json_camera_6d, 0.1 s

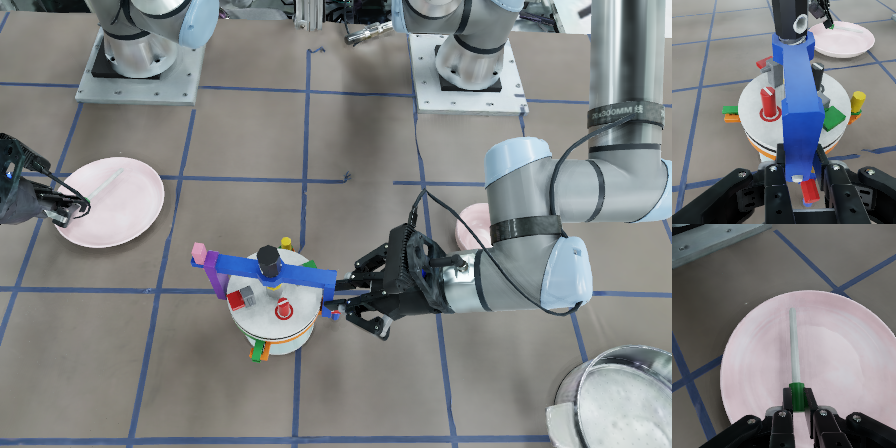R -458 -36 856, 26 0 96, 84 49 -23, 13. L 0 102 693, -82 17 54, 16 -84 51, 26. Camera 801, 5 -50 -86
{"right": {"position": [-0.458, -0.036, 0.856], "rotation": [0.473, -0.872, -0.127, 0.841, 0.490, -0.230], "gripper": 0.013}, "left": {"position": [0.000, 0.102, 0.693], "rotation": [-0.545, -0.509, -0.667, 0.162, -0.844, 0.511], "gripper": 0.026}}

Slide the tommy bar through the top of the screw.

{"right": {"position": [-0.459, -0.037, 0.853], "rotation": [0.474, -0.872, -0.122, 0.841, 0.489, -0.231], "gripper": 0.000}, "left": {"position": [0.000, 0.102, 0.693], "rotation": [-0.544, -0.509, -0.667, 0.162, -0.844, 0.512], "gripper": 0.000}}
